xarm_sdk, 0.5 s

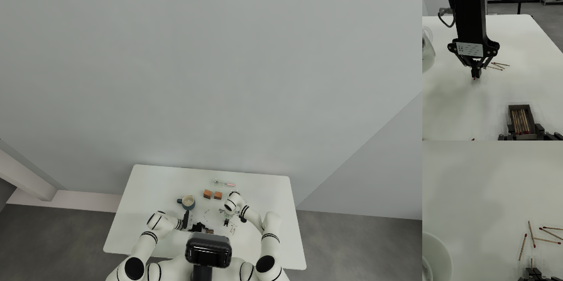R 313 -152 19, 0 0 -100, -95 32 0, 2. L 251 -17 16, -6 -78 -62, -100 8 1, 31. Camera -43 -13 1319, 62 -3 -79, -1 -100 3
right.set_servo_cartesian([312.5, -151.8, 19.3, 179.9, -0.2, -108.5])
right.set_gripper_position(25)
left.set_servo_cartesian([251.4, -17.0, 15.7, 179.5, -51.8, -94.1])
left.set_gripper_position(430)

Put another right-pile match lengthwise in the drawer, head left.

right.set_servo_cartesian([254.5, -51.4, 24.2, 180.0, 0.0, -95.6])
right.set_gripper_position(0)
left.set_gripper_position(409)
